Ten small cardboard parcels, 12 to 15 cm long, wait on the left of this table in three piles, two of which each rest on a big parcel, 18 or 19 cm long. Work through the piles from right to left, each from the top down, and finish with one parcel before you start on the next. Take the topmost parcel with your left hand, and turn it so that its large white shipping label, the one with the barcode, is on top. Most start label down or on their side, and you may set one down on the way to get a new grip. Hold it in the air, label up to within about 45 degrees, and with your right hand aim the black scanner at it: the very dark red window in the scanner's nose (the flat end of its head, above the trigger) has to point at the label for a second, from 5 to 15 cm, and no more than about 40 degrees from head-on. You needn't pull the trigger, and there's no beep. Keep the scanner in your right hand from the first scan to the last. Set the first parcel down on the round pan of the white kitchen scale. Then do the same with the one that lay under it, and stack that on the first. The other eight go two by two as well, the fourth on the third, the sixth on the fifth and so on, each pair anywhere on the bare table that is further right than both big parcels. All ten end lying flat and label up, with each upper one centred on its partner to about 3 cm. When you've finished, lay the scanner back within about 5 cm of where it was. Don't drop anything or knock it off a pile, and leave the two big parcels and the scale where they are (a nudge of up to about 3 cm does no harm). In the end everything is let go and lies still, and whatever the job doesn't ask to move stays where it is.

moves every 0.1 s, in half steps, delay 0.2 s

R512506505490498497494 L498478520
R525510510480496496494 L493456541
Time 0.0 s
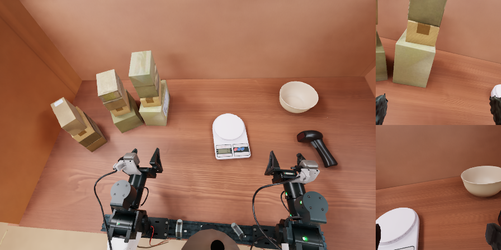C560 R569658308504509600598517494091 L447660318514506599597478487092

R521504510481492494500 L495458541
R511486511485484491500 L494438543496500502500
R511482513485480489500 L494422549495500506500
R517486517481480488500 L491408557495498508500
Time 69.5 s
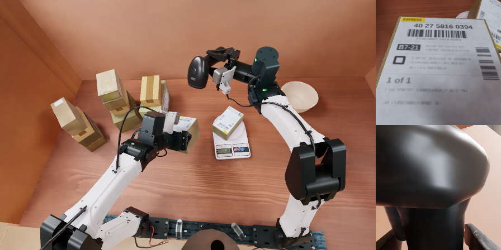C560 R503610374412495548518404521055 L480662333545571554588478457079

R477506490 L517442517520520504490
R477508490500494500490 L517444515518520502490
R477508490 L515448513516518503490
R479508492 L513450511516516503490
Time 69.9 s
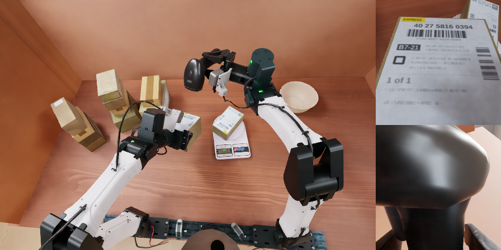C560 R501610373411494546517404522055 L481659334547569555584483449079

R486510495 L511454511514512501490
R490508499 L509460509512508499490
R494506501 L509464507510506499490
R494506501 L507464507508506499490
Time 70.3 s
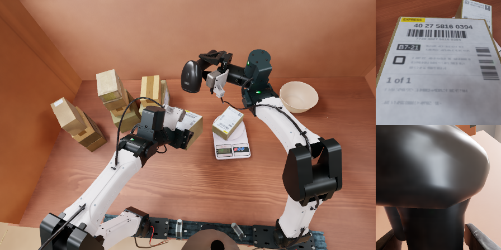C560 R499611372411494545517404522055 L482657334549568554582485445079

R494506501 L507464507508504497490
R494506501 L507462509510504497490
R496506500 L506470505508504497490
R496508500 L504480504506502499490
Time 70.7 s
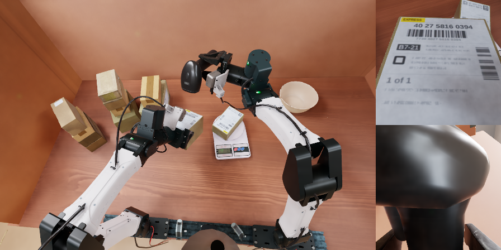C560 R499610372411494545517404521055 L482655335549568555581486444079

R498508502 L502488500
R500504502 L500494500
L498496500
L498496500
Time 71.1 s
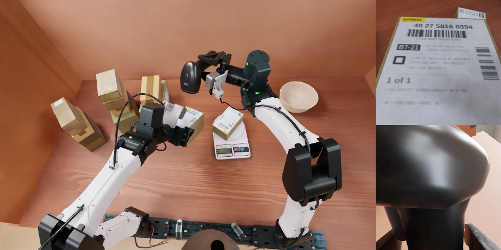C560 R498611372411494545517404522055 L483653335550566556581487442079

L498496500
L498496500
L498496500
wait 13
R525496514 L527502510506502497490
R553490528 L554504521514502495490
R546486524 L550510518510500495490
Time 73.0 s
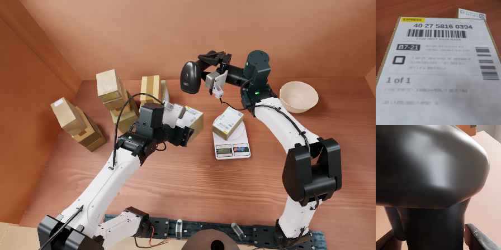C560 R499612373411495545517404522055 L485651337551563559580489441079

R552452522502502500490 L552536516500498498490
R547422514502504500490 L556544521500496500490
R545402512504504500490 L568548522500496500490
R551394512508508499490 L570552524500496500490
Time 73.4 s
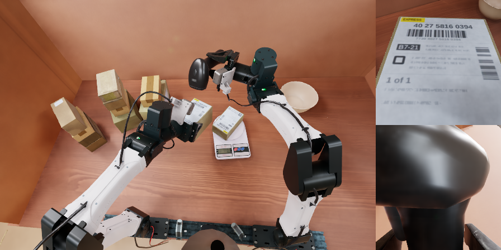C560 R507610378413498549517405526055 L496649341555554563578493438079

R553396510508510499490 L569550530502496500490
R549406508510510499490 L565546533502496500490
R549414508510510501490 L565542537502496502490
R549424508510512501490 L570532542506498501490
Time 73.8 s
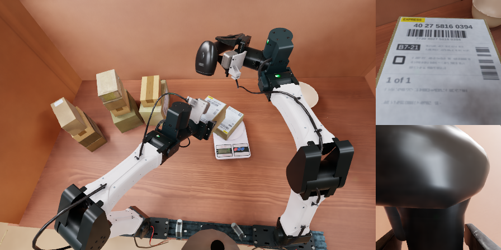C560 R515597381416498554518405524055 L508654345557551565577495436079

R547432508508512501490 L568530544506500501490
R543438508508512501490 L568532544504502504490
R539440507508512501490 L568532542502504504490
R535444505506510501490 L566528541504506506490
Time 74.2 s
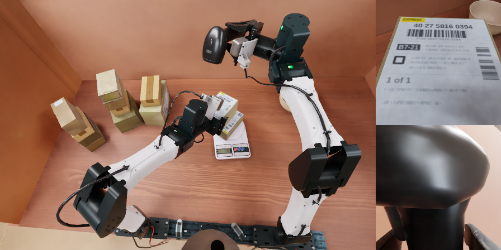C560 R521589382419496558520404521055 L519656353558548566576498435079

R528454502506508501490 L546526526503506506490
R520464498506506501490 L527540514500504504490
R512474497 L514550505
R510474497 L510562501
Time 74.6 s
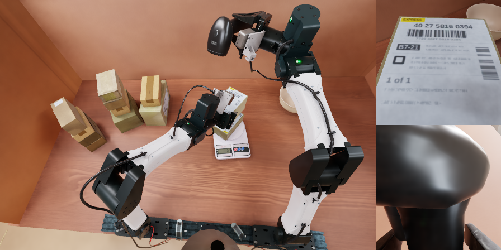C560 R524586383421495561520404519055 L526656357559546567575500434079

R510474495 L506574496495502506490
R508474495 L501582490491502509490
R508478495 L499586488489502511490
R506486496 L499580488491502509490
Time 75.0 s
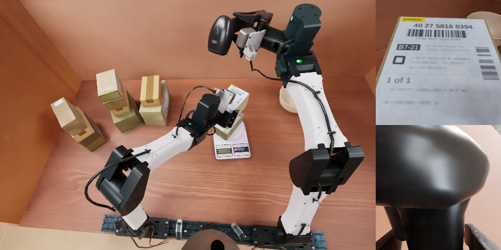C560 R525584383421494561521404518055 L527658359560543567575500434080

R504494498 L499576488493502509490
R502496498 L499578488491502509490
R500496498 L499576488491502509490
R500496498 L499570486491502509490
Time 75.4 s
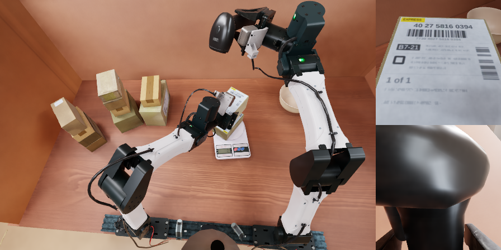C560 R525584383422494562521404518055 L527661359560543567575500433080

R500496498 L497564486491500509490
L499560486491502509490
L499558488491502509490
L499558488491502509490
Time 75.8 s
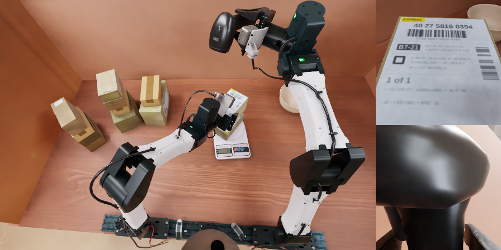C560 R525583383422494562521404518055 L527662359560543567575500433080

L499550488493500507490
L499530492
L500508498
hold
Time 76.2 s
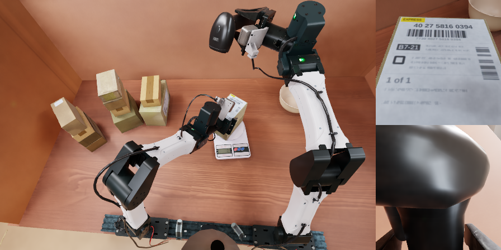C560 R525583383422494562521404518055 L527670357559548565574500433080

hold
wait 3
L498498502500500500514
L500498502500500500514
L500498500500500500510
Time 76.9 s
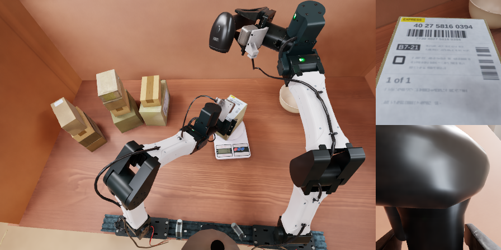C560 R525583383422494562521404518055 L527670357558548565574501433082

hold
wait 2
L500466500
L500434500
L502382504
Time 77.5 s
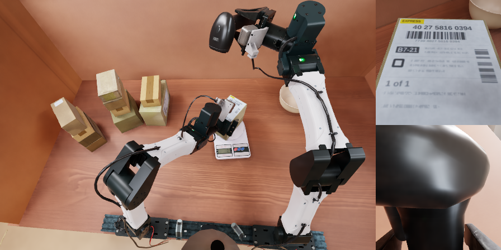C560 R525583383422494562521404518055 L526671356557552564574501433092

L507330509511500489500
L507346509515500487500
L475388512515490485500
L441440513507480489500
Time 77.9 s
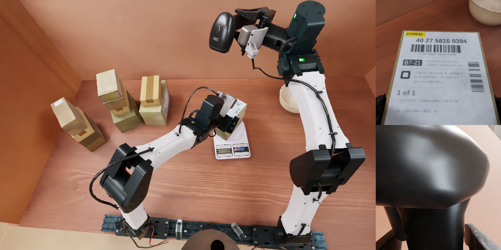C560 R525583383422494562521404518055 L527657357557552564574501433092

L441470509501480492500
L421480513499478494500
L411486512499478494500
L403486512501478494500
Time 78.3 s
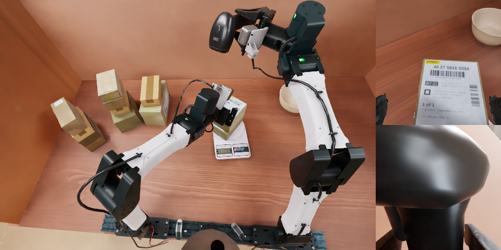C560 R525583383422494562521404518055 L519652359553549569580500439092

L401482511503478494500
L400480509503480494500
L402482506503480494500
L404480504505480494500
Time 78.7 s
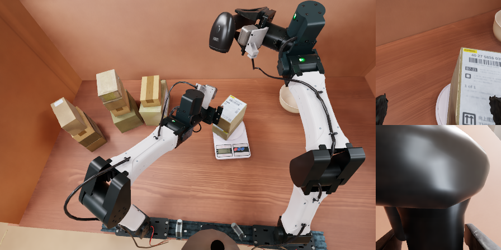C560 R525583383422494562521404518055 L506652361546548574585499448092

L406482500505480494500
L406484500506480496500
L406484500506478496500
L406486500506478496500
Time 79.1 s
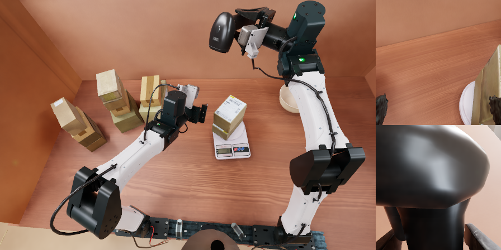C560 R525583383422494562521404518055 L489651363537546581591499459092

L405486498506478496500
L404488500506476497500
L404490500508474497500
L404492500508474497500
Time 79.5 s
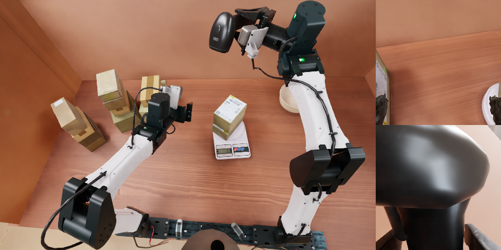C560 R525583383422494562521404518055 L476650363528544585595499469092

L404496500508472497500
L404496500508470499500
L410496500508472499500
L432496498506480497500
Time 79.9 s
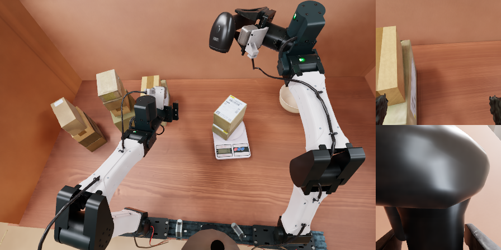C560 R525583383422494562521404518055 L460650365514540591599500484092

L442496497506482497500
L448494496506482497500
L449494494506482497500
L453494494504484498500
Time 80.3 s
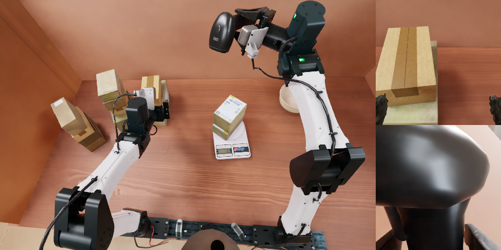C560 R526583383422494562521404518055 L452651366507538592600501492092

L459494493504486498500
L465492493504488498500
L467494493504490498500
L469494493504490498500
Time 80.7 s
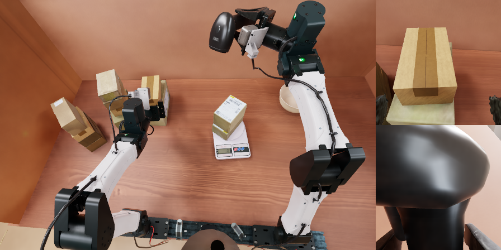C560 R526583383422494562521404518055 L446651367501537593600501499092

L469494495504490498500
L471494494504490498500
L477496494504492498500
L483498491502494498500
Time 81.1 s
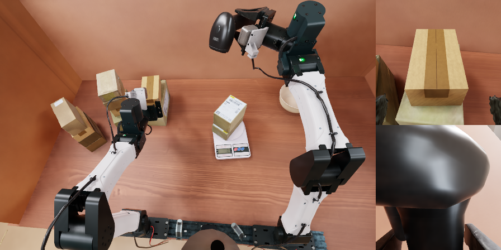C560 R526583383422494562521404518055 L444650367498536593600501502092

L487500491
L487498491
L487498491
L487498491
L491496493
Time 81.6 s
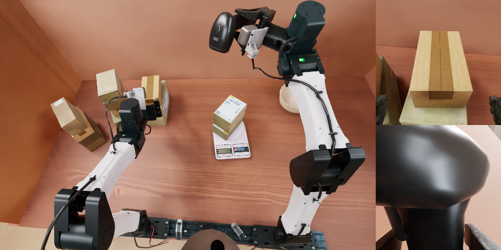C560 R526583383422494562521404518055 L442651367497535593600501503092

L496496496
L498498498
hold
hold
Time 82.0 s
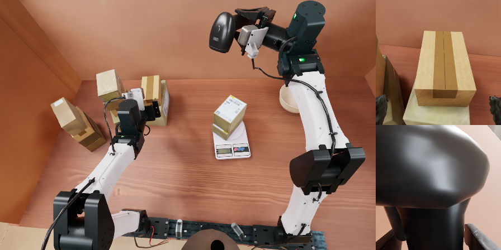C560 R526583383422494562521404518055 L442650366496535594600500504092

hold
L501500530
L503502560
L504500570502500500500
L505498580
L505492580506500501500
L505492578506500501500
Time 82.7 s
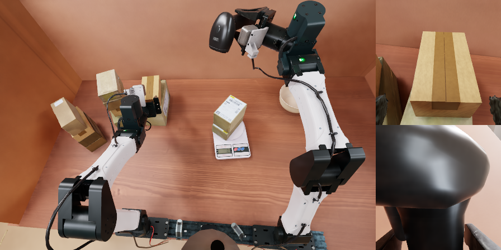C560 R526583383422494562521404518055 L442652374496536593600500505092

L505502564
L505508554504498502500
L504508546
L505508538
